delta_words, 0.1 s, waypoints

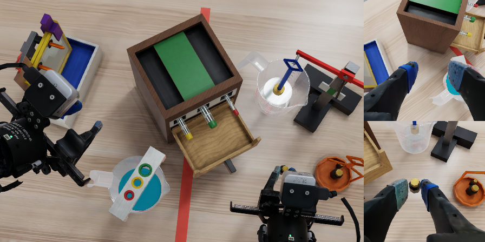R 167 716 129, 13 49 86, 99 -4 -13, 14. L -130 588 183, 53 67 51, 70 -1 -71, 35. Camera 818, 0 96 29, 100 0 0

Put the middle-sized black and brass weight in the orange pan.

R right 38 down 22 near 12 cw 4 close 14 L up 1 tipaway 0 open 1
